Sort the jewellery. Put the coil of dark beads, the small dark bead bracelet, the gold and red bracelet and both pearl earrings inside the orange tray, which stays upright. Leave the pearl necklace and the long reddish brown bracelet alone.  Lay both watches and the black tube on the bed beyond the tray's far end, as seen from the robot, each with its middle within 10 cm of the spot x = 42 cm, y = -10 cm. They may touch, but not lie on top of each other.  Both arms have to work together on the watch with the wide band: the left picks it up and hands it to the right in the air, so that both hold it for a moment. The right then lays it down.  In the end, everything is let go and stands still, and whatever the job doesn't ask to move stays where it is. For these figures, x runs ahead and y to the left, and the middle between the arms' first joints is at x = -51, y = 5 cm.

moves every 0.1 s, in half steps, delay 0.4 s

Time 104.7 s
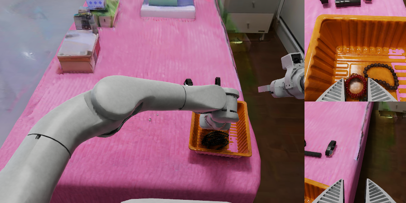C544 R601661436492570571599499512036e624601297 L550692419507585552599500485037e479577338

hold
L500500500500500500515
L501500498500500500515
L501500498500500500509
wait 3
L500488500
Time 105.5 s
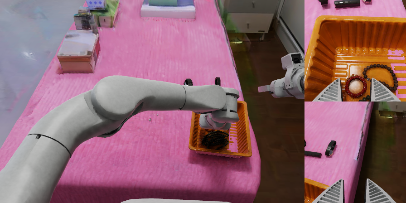C544 R601661436492570571599499512036e624601297 L550692419508585552599500485049e479577338

L500476500
L499460502
L500452500500502500500
L496440501498506501500
L489432501495510503500
L465428507493514502500
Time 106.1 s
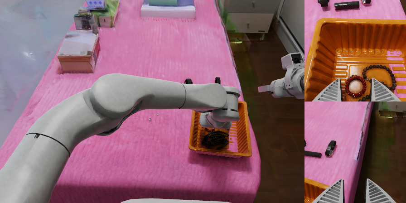C544 R601661436492570571599499512036e624601297 L551690419508585553599501485050e478576338

L444430510493516502500
L430448515493516504500
L431466513493516504500
L437478512493514502500
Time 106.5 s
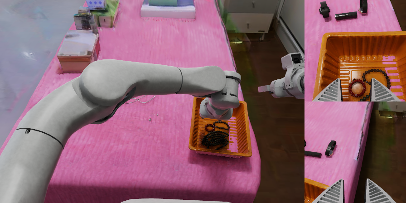C544 R601661436492570571599499512036e624601297 L549678419509586550598502479050e474567339

L435484512493516502500
L429488512493518504500
L431490511493514504500
L430488515493514502500
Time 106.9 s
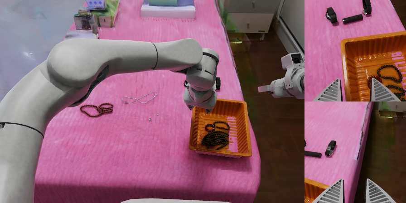C544 R601661436492570571599499512036e624601297 L537670421513589544594502467050e462559340

L428490514493518504500
L431490513493514504500
L433490511493514502500e470500503
L428490514493516502500e470502503
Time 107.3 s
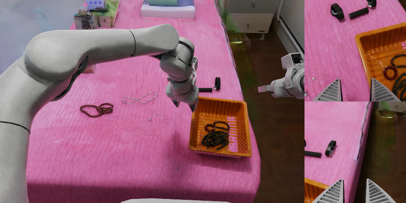C544 R601661436492570571599499512036e624601297 L524669422516591538589502455050e454556341

L432498507491512504500
L434502506493512504500
L432504509493514502500
L442500510494508500500
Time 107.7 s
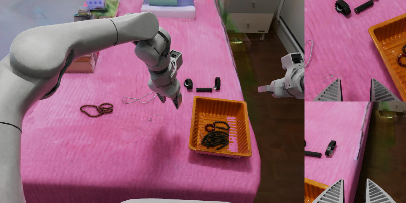C544 R601661436492570571599499512036e624601297 L510667425518593531583503444050e449554341

L456508509496506501500
L464518509498506501500
L471518509498504501500
L484510504
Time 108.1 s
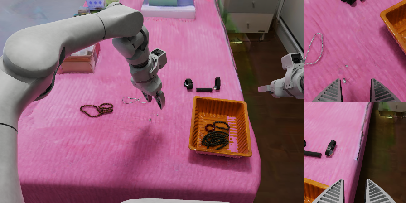C544 R601661436492570571599499512036e624601297 L498668427519595525577502436050e447555341

L497512503500502500500
L501518504
L499522502498502499500
L499518502e518506501
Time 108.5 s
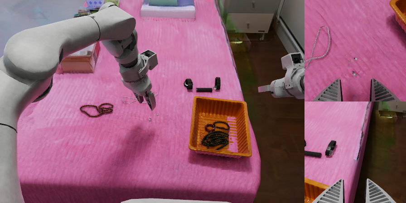C544 R601661436492570571599499512036e624601297 L490671428518596522574501433050e446556342

L501512502
L511500505501502498500
L510502503
L503508505
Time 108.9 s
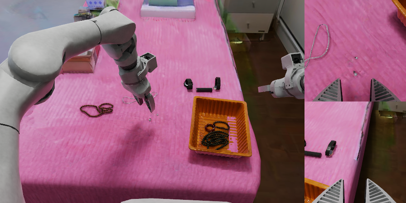C544 R601661436492570571599499512036e624601297 L489675429518596521573501432050e447558342

L501512502
L499508502
hold
hold
